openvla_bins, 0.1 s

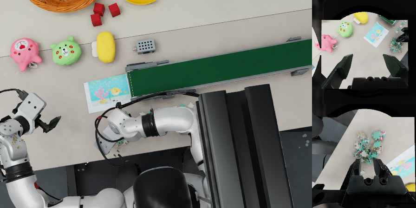R -102 79 1207, 1 17 99, -77 -63 12, 28. L -306 15 1097, 41 -36 84, 77 63 -11, 76. Camera 1240, 0 -16 -99

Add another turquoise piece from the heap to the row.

121 131 129 127 127 126 91 128 128 128 128 128 128 236
